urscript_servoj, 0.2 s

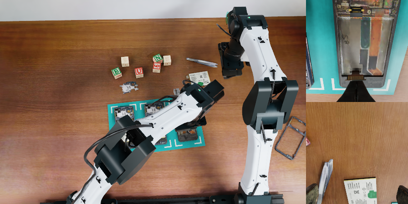R joints 0 140 130 -79 0 90, 477 -248 81, 0 0 -100, -100 -1 0, 82. L joints -52 128 102 -63 -1 -60, 266 -87 58, 0 -1 -100, 15 -99 1, 0. Camera 37 46 907, 35 -3 -94, -3 -100 1
servoj([-0.0081, 2.4437, 2.2609, -1.3749, 0.0032, 1.5641]) # right
rq_move(29) # right
servoj([-0.9114, 2.2270, 1.7721, -1.1081, -0.0106, -1.0526]) # left
rq_move(255) # left

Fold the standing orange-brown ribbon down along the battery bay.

rq_move(30) # right
servoj([-0.9052, 2.2806, 1.7698, -1.0827, -0.0141, -1.0192]) # left
